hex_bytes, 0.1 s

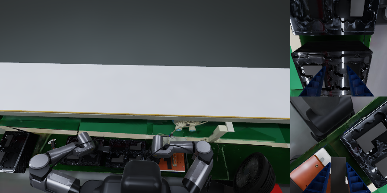R 27 1209 126, -16 97 -21, -76 1 65, 31. L -382 1215 200, -1 100 0, -5 0 -100, 44. Camera 1374, -1 87 49, 100 1 0

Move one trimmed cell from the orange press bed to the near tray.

8358C682B7927FB948D5A8008008008008008008F4
